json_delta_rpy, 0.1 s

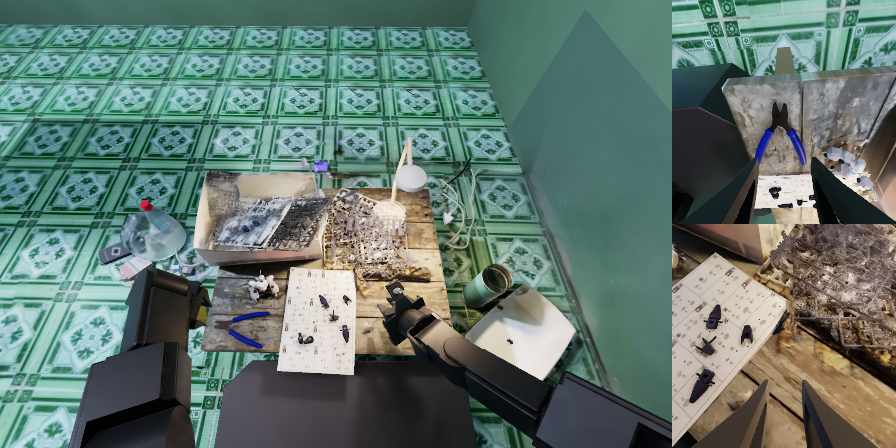R 411 -94 87, 59 40 -70, 56 -83 0, 25. L 386 332 89, -2 -24 -97, 100 -9 1, 41. Base. Camera 219 25 798, 50 0 -86, 0 -100 0

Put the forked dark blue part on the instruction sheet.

{"right": {"grip": 0.26}, "left": {"grip": 0.42}}
